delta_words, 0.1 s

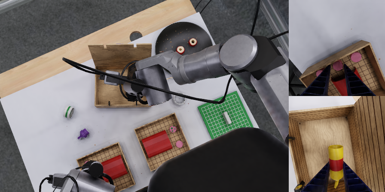R -50 1078 229, -33 93 17, 14 -13 98, 30. L -177 1100 -94, -17 98 2, 9 0 100, 33. Camera 1129, 0 99 17, 100 0 0

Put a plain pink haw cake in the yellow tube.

R left 1 up 20 near 5 ccw 1 tipleft 7 close 12 L right 2 down 4 away 1 tipaway 0 close 24
